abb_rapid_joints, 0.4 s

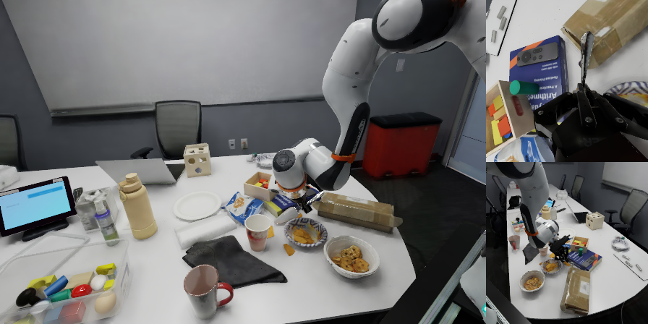R joints 0 39 7 -121 -82 143 6, 550 -8 63, 23 -52 -82, -91 17 -37, 7. Camera 18 590 630, 77 -48 -42, -56 -83 -7
MoveAbsJ [0.5,38.8,6.9,-121.2,-81.5,142.9,6.0], vmax, fine, tool0;
g_MoveTo 6.6;

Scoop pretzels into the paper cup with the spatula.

MoveAbsJ [0.6,39.9,7.1,-120.2,-81.2,142.3,5.1], vmax, fine, tool0;
g_MoveTo 0.3;
